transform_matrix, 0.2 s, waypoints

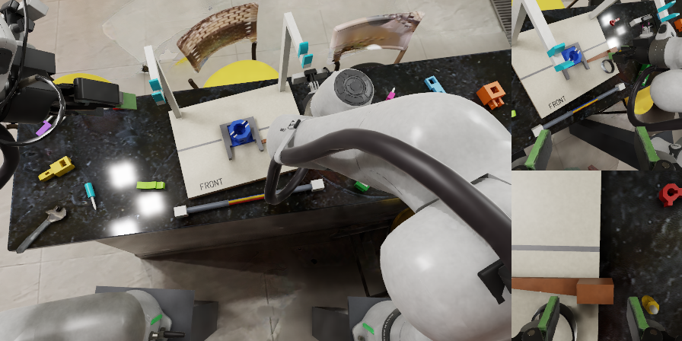R 484 -106 59, 22 11 -97, 32 -95 -3, 61. L 344 239 422, 32 -53 -78, -12 -85 52, 73. Camera 75 5 917, 32 2 -95, 4 -100 -1
right matrix: 0.922 0.318 0.223 0.484 0.301 -0.948 0.106 -0.106 0.245 -0.031 -0.969 0.059; gripper: 0.061
left matrix: 0.939 -0.117 0.324 0.344 0.077 -0.845 -0.528 0.239 0.336 0.521 -0.785 0.422; gripper: 0.073

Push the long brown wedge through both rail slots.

right matrix: 0.919 0.314 0.240 0.494 0.301 -0.949 0.090 -0.105 0.256 -0.011 -0.967 0.052
left matrix: 0.939 -0.117 0.325 0.344 0.078 -0.845 -0.529 0.239 0.336 0.521 -0.784 0.421
